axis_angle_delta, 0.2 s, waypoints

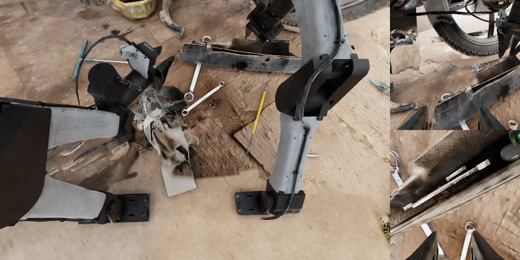R 528 -214 178, 30 15 -94, -62 -72 -31, 30. L 412 71 230, 77 -64 5, -63 -76 -16, 42. Camera 55 1 598, 33 -3 -94, -3 -100 2

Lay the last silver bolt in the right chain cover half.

right position: -2.0 0.5 4.6; rotation: -0.47 -0.28 0.84 17.2; gripper: 3.7
left position: 0.0 0.0 0.0; gripper: 4.3
